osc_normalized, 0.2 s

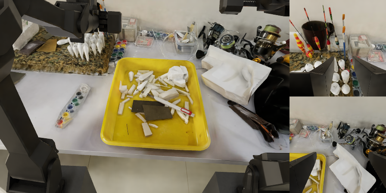R 352 -221 282, 77 2 -63, 2 -100 -1, 86. L 495 192 165, 91 -1 -41, -2 -100 -1, 28. Camera -157 21 498, 69 0 -73, 3 -100 2

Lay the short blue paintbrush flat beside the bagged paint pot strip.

[0.000, 0.000, 0.000, 0.000, 0.000, 0.000, -1.00, 0.081, -0.024, -0.020, -0.013, -0.041, -0.010, 0.31]
